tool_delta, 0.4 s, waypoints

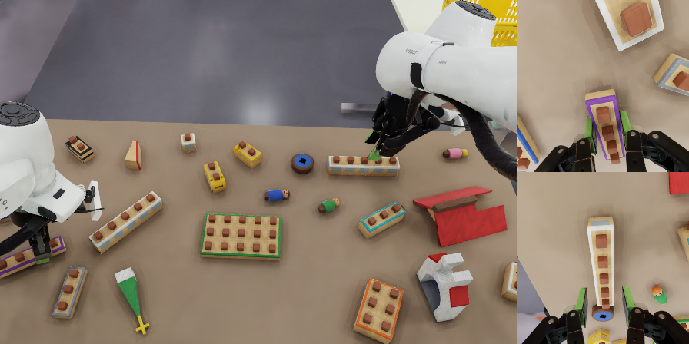R 253 698 625, -27 96 1, -4 -1 -100, 45. L -431 754 405, -24 97 -11, 46 1 -89, 31. Camera 778, 0 78 62, 100 0 0

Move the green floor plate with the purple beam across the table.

R500500500500500500501 L494526468504501517469
